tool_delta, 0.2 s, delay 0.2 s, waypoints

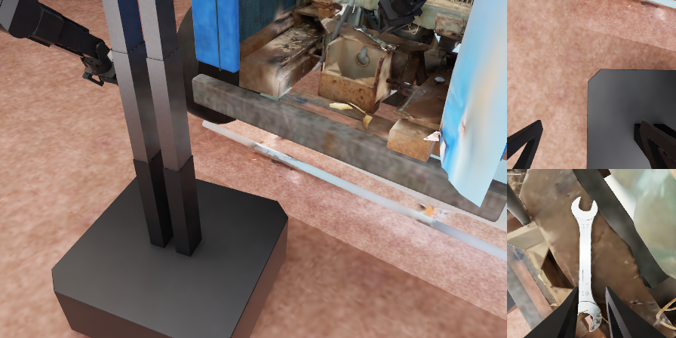R 359 517 1208, -18 87 46, 93 -1 38, 28. L -438 739 1292, 14 92 36, 93 0 -37, 99. Base. Camera 561, 0 64 77, 100 0 0

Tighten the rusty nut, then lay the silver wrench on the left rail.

R498499502500500499499 L500501500 B500500500
